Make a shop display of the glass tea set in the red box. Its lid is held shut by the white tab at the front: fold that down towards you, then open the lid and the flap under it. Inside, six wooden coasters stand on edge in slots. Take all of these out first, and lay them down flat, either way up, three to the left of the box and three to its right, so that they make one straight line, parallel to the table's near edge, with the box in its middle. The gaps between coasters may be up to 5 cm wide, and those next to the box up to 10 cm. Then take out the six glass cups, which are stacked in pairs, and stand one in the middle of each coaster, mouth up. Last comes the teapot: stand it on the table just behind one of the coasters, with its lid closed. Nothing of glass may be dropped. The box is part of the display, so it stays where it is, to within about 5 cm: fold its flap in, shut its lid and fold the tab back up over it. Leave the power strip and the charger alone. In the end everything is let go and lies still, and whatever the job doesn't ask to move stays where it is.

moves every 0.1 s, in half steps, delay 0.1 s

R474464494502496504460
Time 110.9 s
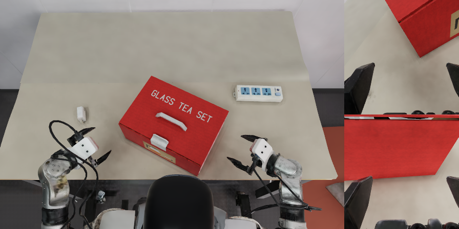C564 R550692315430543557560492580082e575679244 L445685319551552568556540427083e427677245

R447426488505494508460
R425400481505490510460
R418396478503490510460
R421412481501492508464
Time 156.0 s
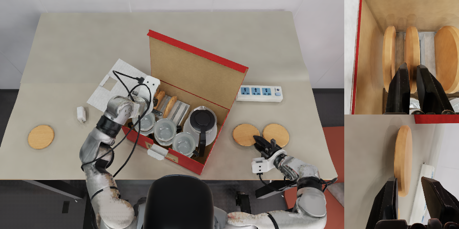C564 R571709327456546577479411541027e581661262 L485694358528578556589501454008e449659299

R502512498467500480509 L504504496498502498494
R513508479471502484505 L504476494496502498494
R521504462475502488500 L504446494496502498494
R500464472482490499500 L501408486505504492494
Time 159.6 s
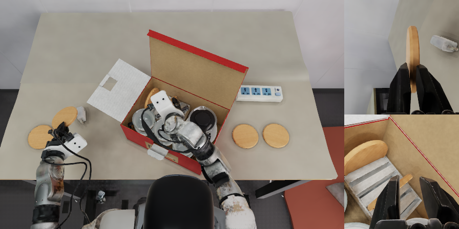C564 R498681352498552585590464525021e529673293 L412686332493530595528592473007e424668243

R496492504493536519500e460488495 L485578479482502529494
R494486502499524514500e476486500 L487560483485502521494
R488488501499516512500 L489550487489502519494
R484486499499514510500 L491542489491502517494
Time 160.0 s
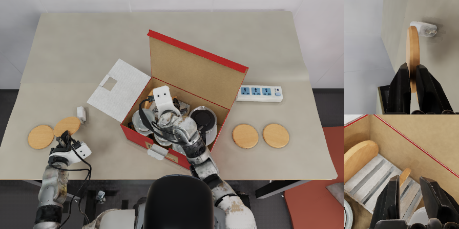C564 R500682353510557581596473507021e523673291 L411697330490535593515593466007e424669243

R484486499501512510500 L491542491491500517494
R488486499503510508500 L491536491491500513494
R488484501504508506500 L489530489491500513494
R488484501504506502500 L489524489493498509494
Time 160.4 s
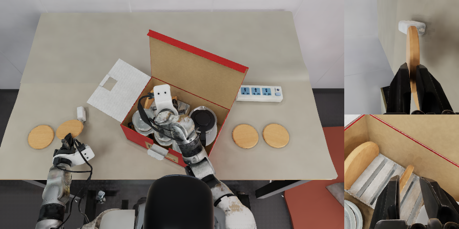C564 R499682352512561579598479501021e520672291 L411702330489537592509593464007e425670244

R486484501501516508500 L491514491494498506494
R484486499497526514500 L489508493496498504494
R486490499495532520500 L489506491
R494492500495536520500 L491504493
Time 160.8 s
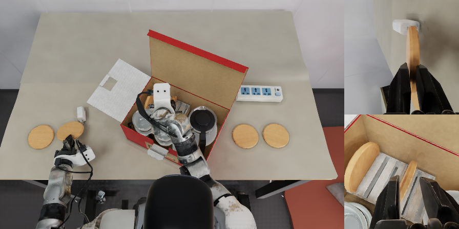C564 R498683352517565574598487489021e516670290 L411704330489539592508592462007e425670244

R492490501496536522500 L493504492
R492490501496536522500 L493504492
R492492501495536520500 L494502494
R492492503495536520500 L496500496
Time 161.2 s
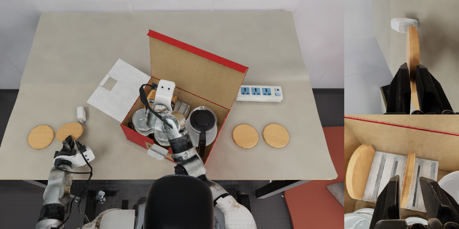C564 R498685351523574563594499466021e513667290 L410704329488539591507592461007e424670244

R492488503501524512500
R492484503504510504500
R492480503508500497500
R490476505510496495500
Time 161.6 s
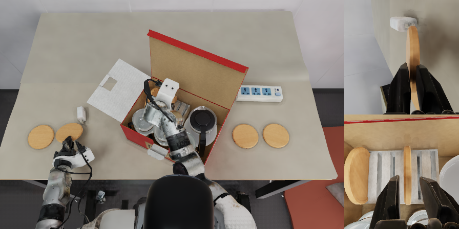C564 R498686351525579555588505453021e512664290 L410705329488540591507592461007e424669244

R490476505510496495500
R490476505510496495500
R494480504510498495500
R496488504506498498500
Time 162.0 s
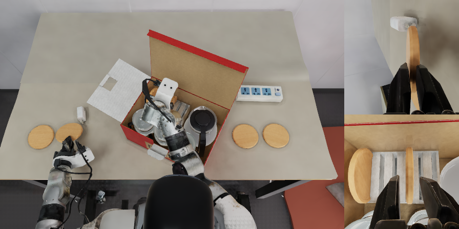C564 R497685351526578557588505454021e512664290 L410704329488540591506592461007e424669244

R498492502
hold
hold
hold
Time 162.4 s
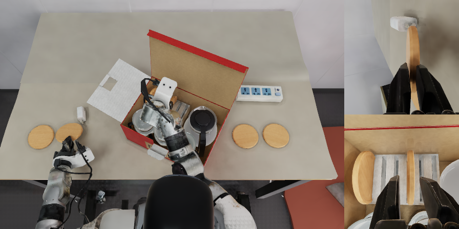C564 R497683351526576559589505454021e511664290 L410704329488540591506592461007e424669244

hold
R500526500 L498516500
R500552500 L498534500
R500550502 L490536499494500500516
R500532502 L482530497486502499516
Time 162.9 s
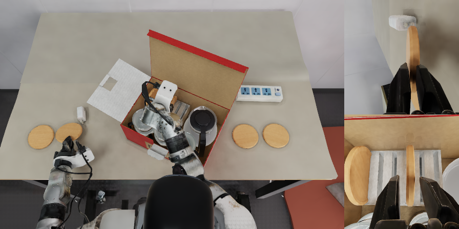C564 R497689351526577558589505454021e512666289 L409707329487539591506592461009e424670245

R498518500502500500479 L486520497476502496520
R500514498500500500479 L494520496465500492510
R500504500500500500492 L502520494461498489513
R496502498498498500494 L502520494461496489509
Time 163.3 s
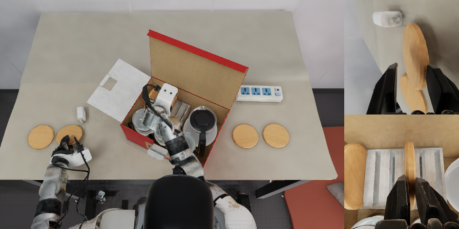C564 R498691351527576559588505453007e512667289 L407710329489553584505585448031e423668248

R496472498498498500494 L504514478467496490500
R496442498498498500494 L505510462475496492500
R496434500 L509504463483498493500
R496460500504486506494 L523468486497498480500
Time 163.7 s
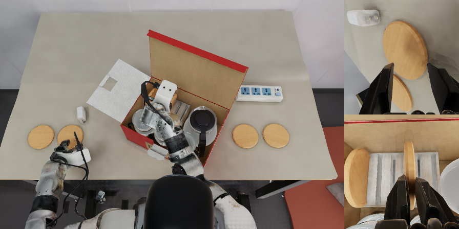C564 R498685351528576559589503454007e511665289 L407713324490568572509573432037e422663248

R498488498506472506494e497522490 L534442500504494468500
R500494500508472503494e497524488 L530444506506494470500e501498484
R502490500508474499494 L537440517508496471500e501502492
R504494502508474501494 L541440517504494470500
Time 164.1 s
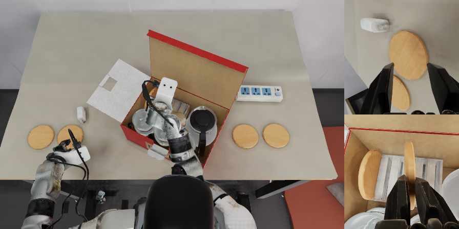C564 R497681352516573566594508468007e512667289 L413704323499569572521571433037e422660245

R500496500508470501494 L549434519504494468500
R496492498510468501494 L551436519504492468500
R492492497508466503494 L552438521504492468500
R492492497508468503494 L554438522504492468500
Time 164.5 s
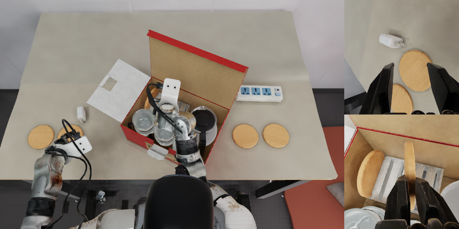C564 R498681352506570571598509483007e514670289 L420695326507567574534568435037e422660246

R494492496510464503494 L556440522504490466500
R494490494510460505494 L558444520502490464500
R493492492508468505494 L543460513500492472500
R491490491508464505494 L543464513498492470500
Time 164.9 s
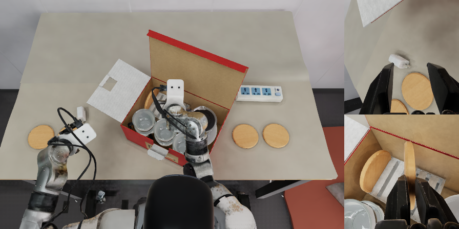C564 R500679352490565575599511504007e521673291 L431683331516562577550562439037e421658251

R491490493511458507494 L549462517500490468500
R501484492513454507494 L562460522501486462483
R497482484511450507494 L565474518495484460483
R501478482511450507494e595490511 L567488515491482459490
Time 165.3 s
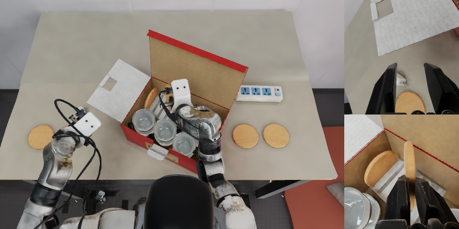C564 R501677352473559576596511526007e530673293 L439675335522557580563554444026e421657256

R505478480511450509494e603484505 L569498515489480459500
R512472473511452511494 L571512517485480461500
R516464469511452511494 L571524519482482465500e517522571
R536458467513462507494 L568538523476484470500e526528580
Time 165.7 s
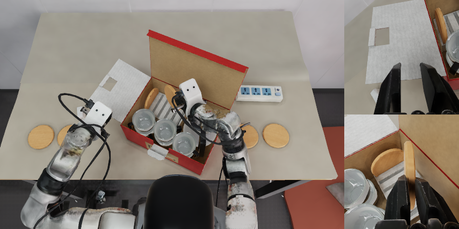C564 R505672349449553568583508555007e549670293 L454670340526550583581536453021e423657267

R548456467512470505494 L564544528472484476500
R554458464512480503494 L560546532471488484500
R560460466510488501494 L561542536471492490500
R564462464512492499494e567474455 L555538542472494494500
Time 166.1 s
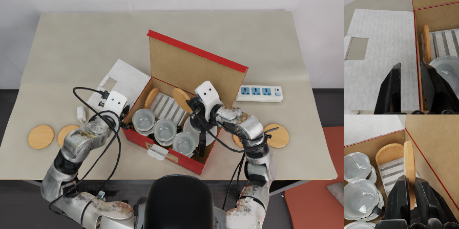C564 R515667343441551563574502567007e563665287 L466675347526556579588520456021e430661282

R570464465514496495494e567470447 L555534546474494496500
R566468465516496495494 L553536546472496500500
R562474466516496495494 L551536549472498502500e560468558
R570472469518498493494 L539544545468498506500e562458550
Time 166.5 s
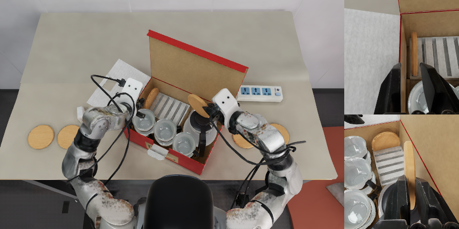C564 R526665337443552564572494569007e573661279 L475679354527566571589511456021e439660292

R574470473521500489494 L533554542464500506500
R576472475523502486494 L520540525474500506500
R579474477525502486494 L503518514490498505500
R579474479527504484494 L500502506
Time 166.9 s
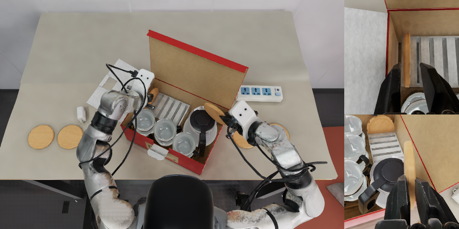C564 R540666329447553566570482570007e580659265 L479687360523578558590506456021e449654299

R581472482529504482494 L512492503
R587482484524508476494 L510492503
R591484486524508474494 L510492503
R590482490528508472494 L510492503
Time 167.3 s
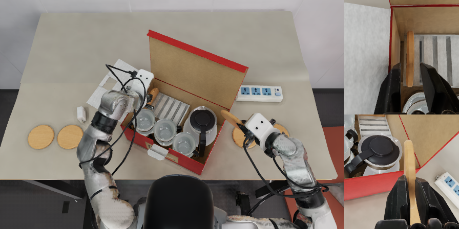C564 R552669324454554571567469567007e583660252 L479688360524578557589506455021e449654299

R590482492528510472494 L506492504
R594490496524512470494 L504494502e498486500
R596496497522514468494 L502496500e496486498
R596502499520516467494 L504500498
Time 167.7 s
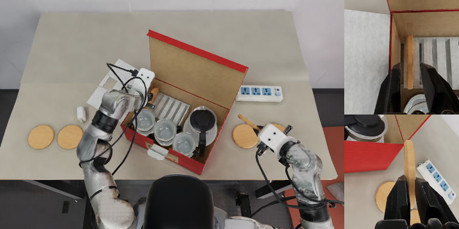C564 R565671322465552578562451561007e582663245 L480686360524577559589507455021e449653300

R596508497518516467494
R596512499514518465494
R596516501512520465494
R595520506512522465494
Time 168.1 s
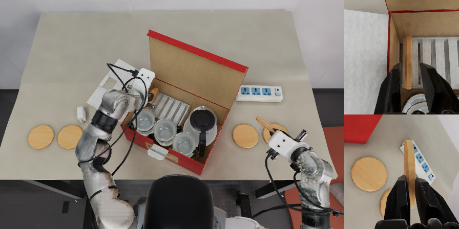C564 R578675322481552583556436553007e581665241 L480687360524578558589507455021e449652299

R595526506510522465494
R595530506508522463494
R593532506508522463494
R591532508508524465494
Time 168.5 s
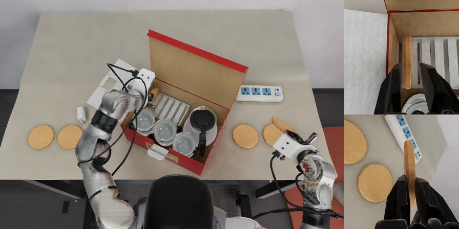C564 R590682323497551586548425546007e580667241 L480687360524578558589506455021e449652299

R589532508506524466494
R587536508506524464494
R587538508504524464494
R564524502502518476494
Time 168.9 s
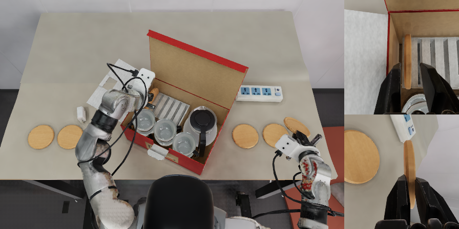C564 R603691327519546587535415538007e580669244 L480687360524578558589507455021e448652299

R558522498502518478494
R554522500505518480494
R556520502504518478494
R548510495501514484494
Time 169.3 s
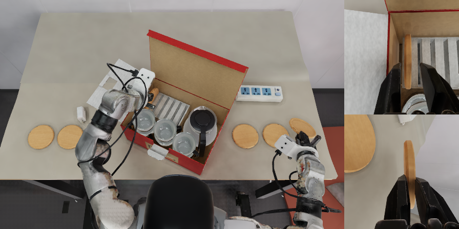C564 R608697328530543585528411535007e579672247 L480687360524578558589507455021e448652299

R541508491501514486494
R536508494503512488494
R536508496503512490494
R534504494503512490494 Le498490498
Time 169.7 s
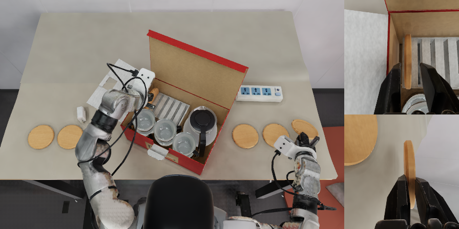C564 R611701329535542584524409535007e579674249 L480687360524578558589507455021e448652299

R532502494503512492494 Le498490498
R532502494503510492494
R532500492503510492494 L502504498
R532502492503510492494
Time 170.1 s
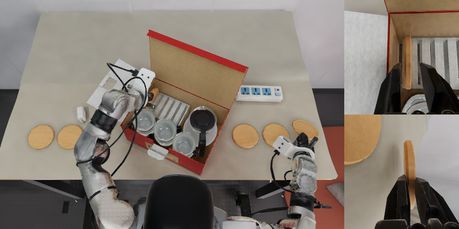C564 R613704329539540583521408534007e578675251 L480686360524577559589507455021e448651299

R528496492504510494494
R527490490502508496494
R523488490502508496494
R523486490502506498494
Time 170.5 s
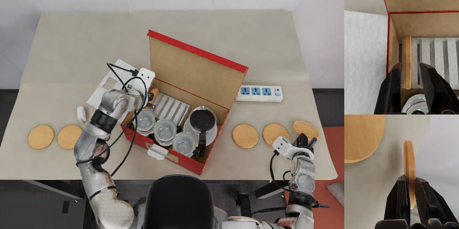C564 R613706329540539583520408534007e577676252 L480686360524578558589506455021e448651299

R523486490504508498494
R522484493504506498494
R520486493504506498494
R514494493
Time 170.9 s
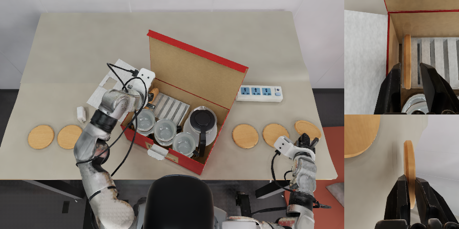C564 R615704329542538583520408533007e577675252 L480686360524578558589507455021e448651299

R508496495
R504498498
hold
hold
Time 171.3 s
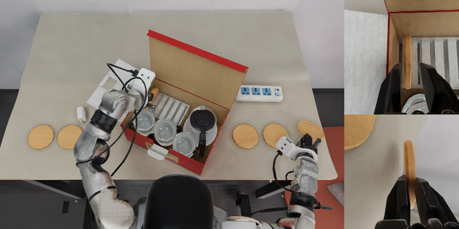C564 R616704328543537582520407532007e577675252 L480686360524578558589507455021e448652299

hold
R500516500 L498526500
R500532500 L496550502
R510534497492500503516 L496546502
R518526495486498505516 L498530504
R514518493477498512520 L500514504502502502480
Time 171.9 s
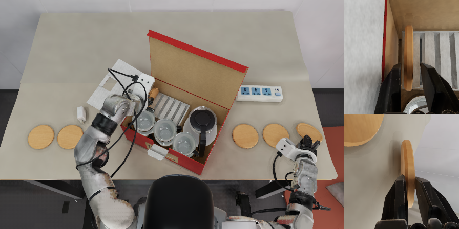C564 R618707328543540581520408534020e577675254 L480694360524578558589505455021e447655298

R502520494469500516510 L500510504500500502480
R494520496465500520513 L502502500500502502493
R492520497465500520509 L504498500500502502494
R484516477469500518505 L504470500500502502494
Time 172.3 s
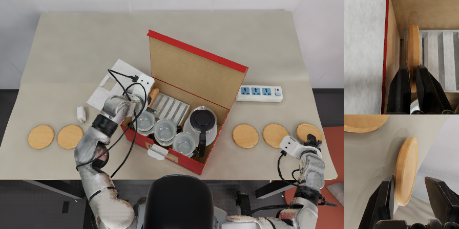C564 R619709327539556573527417548035e578672256 L479695360524578558589506455007e447655298

R475514458473500516500 L504442500500502502494
R448466472483490521500 L505406492510506493494
R427420495492484531500 L509382487519512485494
R417408514496482532500 L510404471525518480494
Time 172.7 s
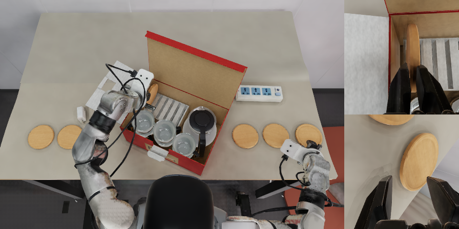C564 R614706321529572563535430563037e581668253 L478682360526575561588507454007e444651297

R415422520496484530500 L513428461529524478494
R419442520496488526500 L517446459534526474494
R425450517496490524500 L519452459536528473494
R425454517496490524500 L517458459538528471494
